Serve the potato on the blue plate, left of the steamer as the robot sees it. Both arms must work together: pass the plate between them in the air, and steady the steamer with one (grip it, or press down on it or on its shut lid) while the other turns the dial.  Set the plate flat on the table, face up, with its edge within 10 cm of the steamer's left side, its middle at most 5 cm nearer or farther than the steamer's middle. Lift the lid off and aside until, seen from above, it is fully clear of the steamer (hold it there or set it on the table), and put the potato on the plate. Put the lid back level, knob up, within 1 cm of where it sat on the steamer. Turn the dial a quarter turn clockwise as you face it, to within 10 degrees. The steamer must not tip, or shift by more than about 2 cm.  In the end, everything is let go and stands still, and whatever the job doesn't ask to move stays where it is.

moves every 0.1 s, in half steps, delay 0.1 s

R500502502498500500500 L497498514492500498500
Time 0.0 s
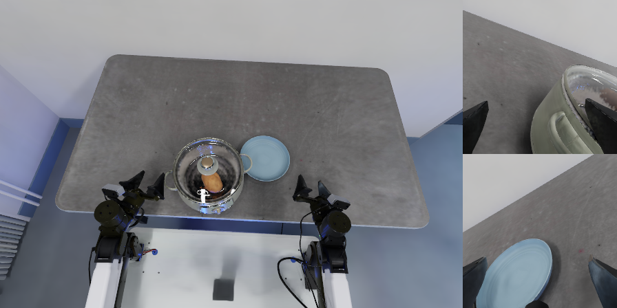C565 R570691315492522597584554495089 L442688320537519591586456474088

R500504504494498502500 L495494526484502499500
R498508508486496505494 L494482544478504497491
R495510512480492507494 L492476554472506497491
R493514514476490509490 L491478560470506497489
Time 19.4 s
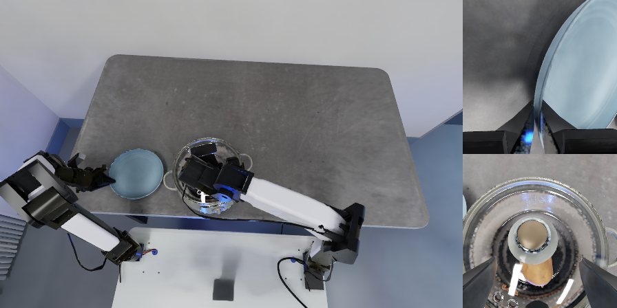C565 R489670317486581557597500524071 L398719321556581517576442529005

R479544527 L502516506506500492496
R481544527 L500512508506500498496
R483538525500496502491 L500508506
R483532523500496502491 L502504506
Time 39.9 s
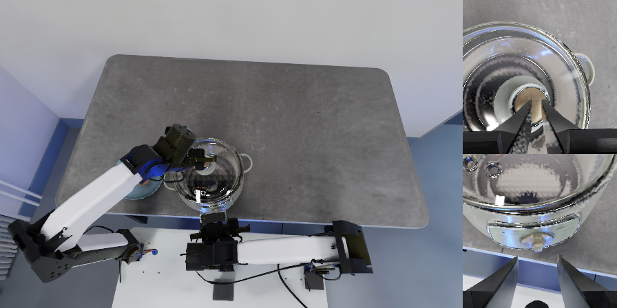C565 R496696284492576565599499512033 L485673325540583539592464483009

R502516496 L520514503
R502506498 L510516504
L506516504
L504514504
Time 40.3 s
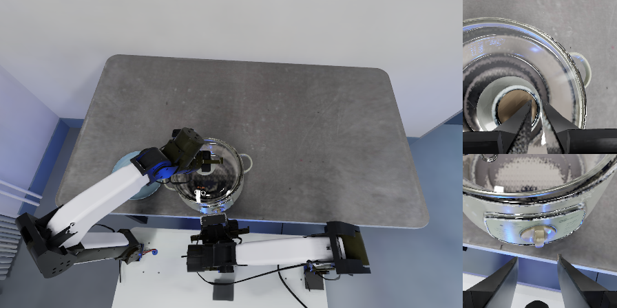C565 R495698283492576565599500512033 L489675325541582540591463483008

L500518500
L496522498
L494528498496498504500
L492526496496498506500
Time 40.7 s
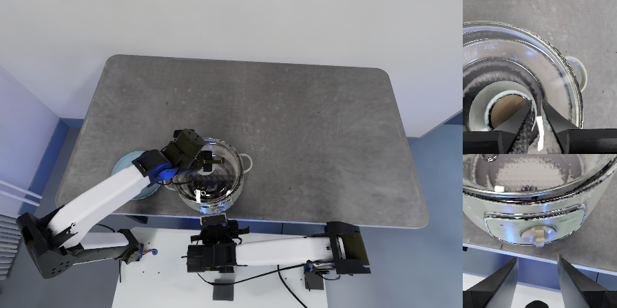C565 R495698283492576565599500512033 L490675325543580542590461482008

L492522496496498506500
L492522496494498506500
L492520494494498508500
L492520494494498508500
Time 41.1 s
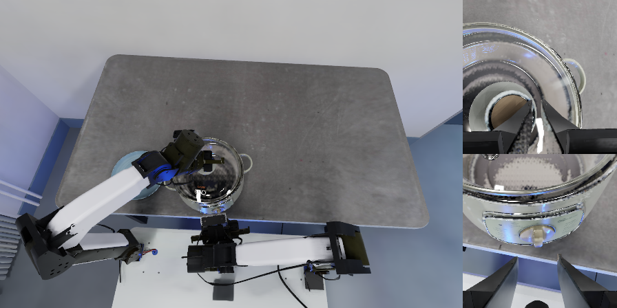C565 R496698283493576565599499513033 L490675326543579543590460482008

L490520494494498508500
L490520494494500506500
L490520494494500506500
L492520492494500506500
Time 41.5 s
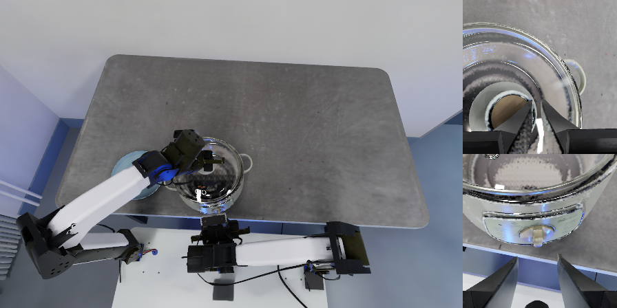C565 R496698283493576565599499513033 L490675326543579543590460482008

L492520492494500506500
L490520494494500508500
L494504496494500508500
L498488500496502510500
L492488498505508518514
L486492499513514525514
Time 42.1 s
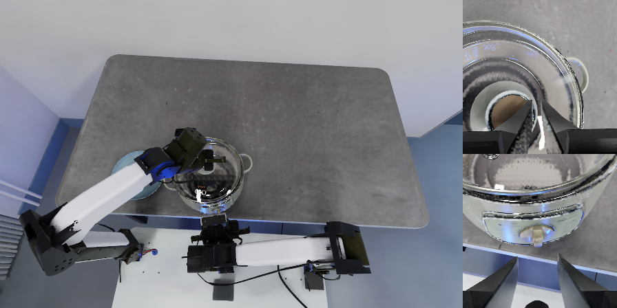C565 R496698283493576565599499513033 L490675326539583540592466481014

L480492501519518531525
L478494503523520533518
L478500503523522533526
L480500503522522533518
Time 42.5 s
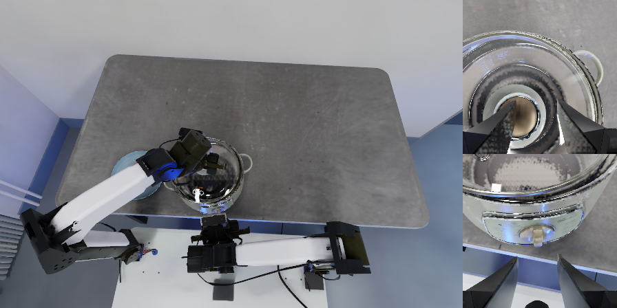C565 R496698283493576565599499513033 L487674326529583547593487466046

L486512501515516523514
L492522502513512515506
L504524502508506504500
L514518503506502498500
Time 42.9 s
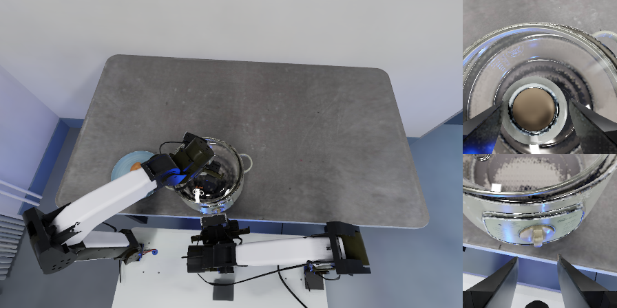C565 R496698283493576565599499513033 L484680325521584550591502458059

L518506501506500496500
L520496501504500496500
L520492499
L524492495502500494500
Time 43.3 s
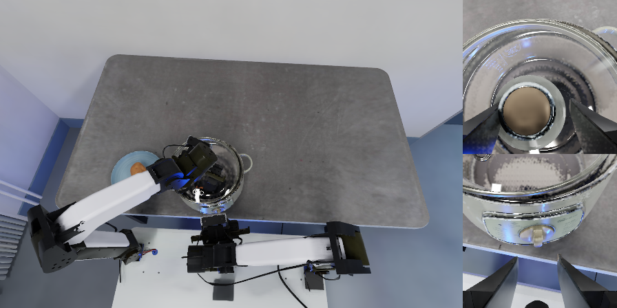C565 R496698283493576565599499513033 L485682325520583552591504459060

L520492495500502492500
L516494497500504492500
L512502499498504492500
L510508502498504492500
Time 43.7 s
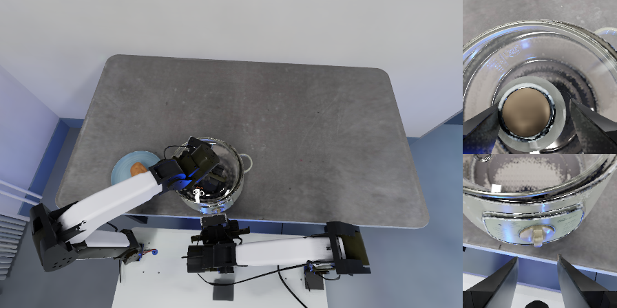C565 R496698283493576565599499513033 L485682325519583553591504460060

L508512500498504492500
L508516496496504494500
L508522492494504496500
L508526490494504498500
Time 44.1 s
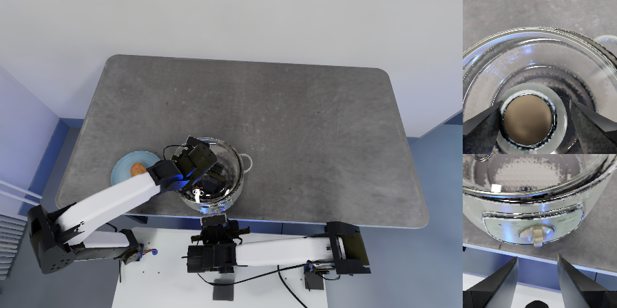C565 R496698283493576565599499513033 L486682326522580555592502460060

L505530488492504498500
L505528486490504498500
L505526482488506501500
L505526480486506501500
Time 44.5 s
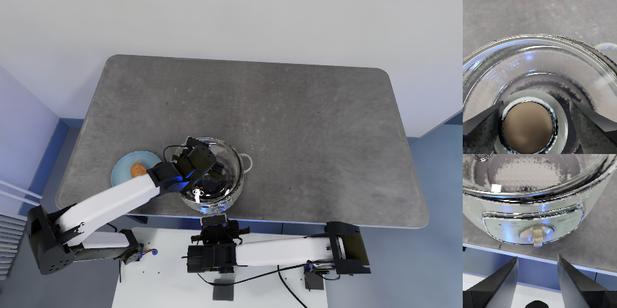C565 R496698283493576565599499513033 L486682328523578558592502461060

L503526480486506503500
L503526480486506501500
L503526480486506501500
L503526478484506501500
L503526478484506503500
L499514480484506503500
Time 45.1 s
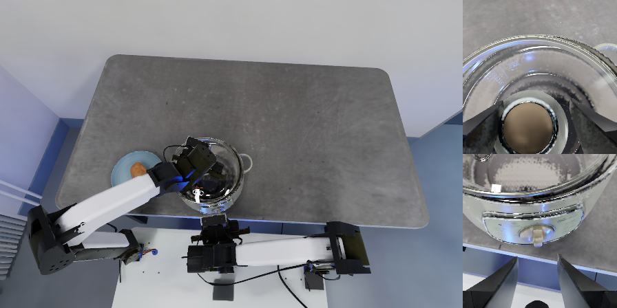C565 R496698283493576565599499513033 L486682328523578558592502461060

L491502480486506501500
L485500481486506501500
L483496483490504502500
L491498488494502500460
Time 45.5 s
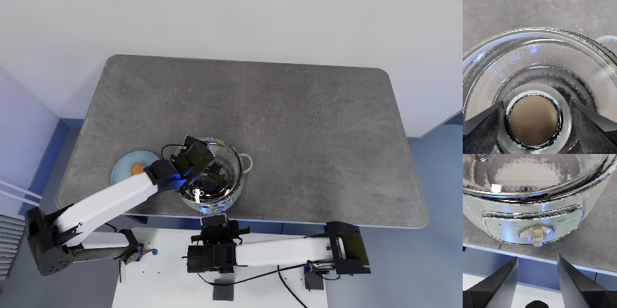C565 R496698283493576565599499513033 L484682326522582553591502459060

L498498492496502498460
L502500496496502498460
L500502496496500498460
L500502496498500498460
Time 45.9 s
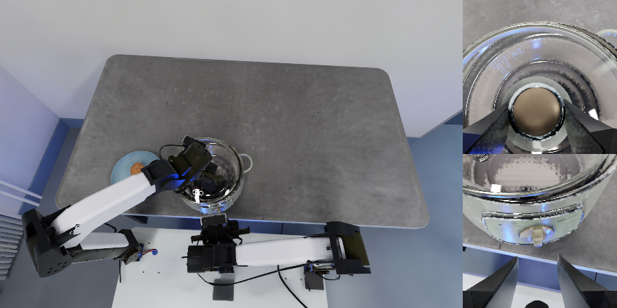C565 R496698283493576565599499513033 L483681325523582553591502458044

L502502496498500498460
L500492496
L500480498
L508476500
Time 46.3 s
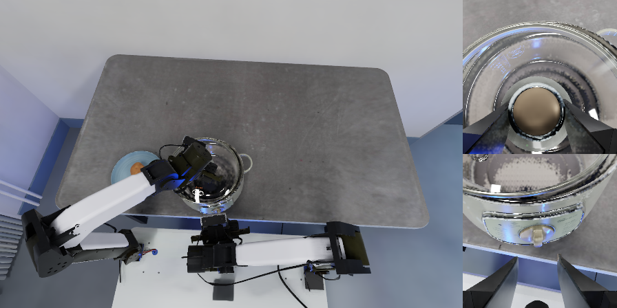C565 R496698283493576565599499513033 L483681324522584550591501458044

L514472503
L520472507506500496490
L524472507508500496490
L525474511510500494490
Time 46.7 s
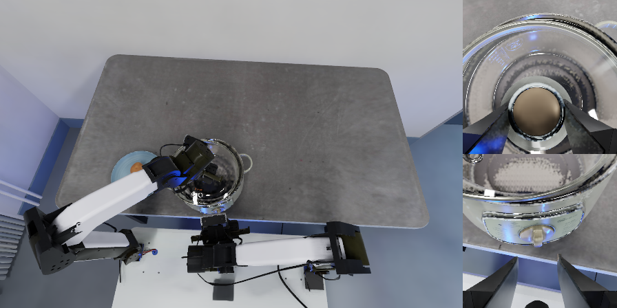C565 R496698283493576565599499513033 L484681323520586548591502458044

L521474511510500492490
L517474513510500492490
L517474513510500492490
L517474513510500492490
L515474513510500492490
L515474513510500492490
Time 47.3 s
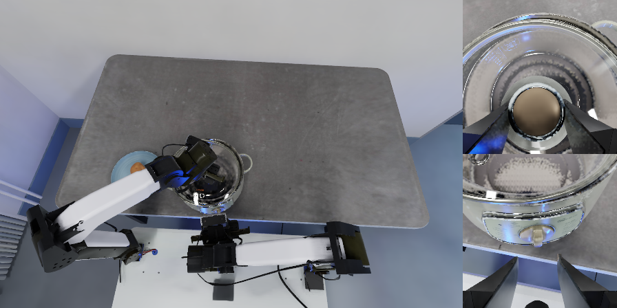C565 R496698283493576565599499513033 L485681323520586547591502458044

L513476513510500494490
L509480512510498496490
L502488508506498498490
L498494506
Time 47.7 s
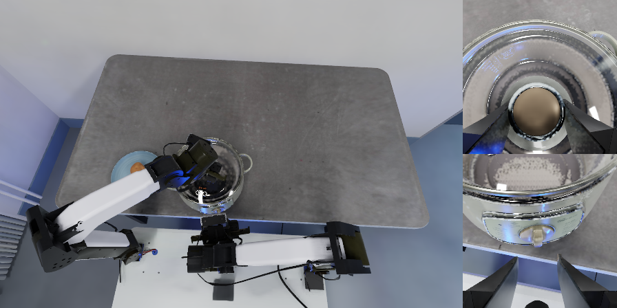C565 R496698283493576565599499513033 L486678324523584550591501458044

L498496504
L500496504
hold
hold
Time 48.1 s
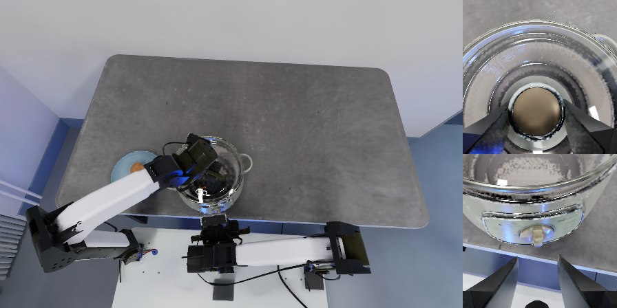C565 R496698283493576565599499513033 L486677325523583551591501458044

hold
hold
L500508500500500498490
L500514502500500496490
L500516500
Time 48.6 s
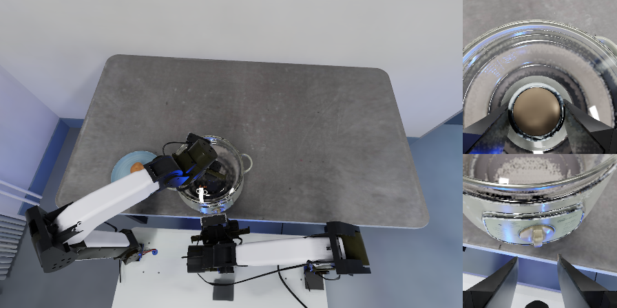C565 R496698283493576565599499513033 L486679325523583551591500459044

L502514498
L506514498
L504514498
L504514496
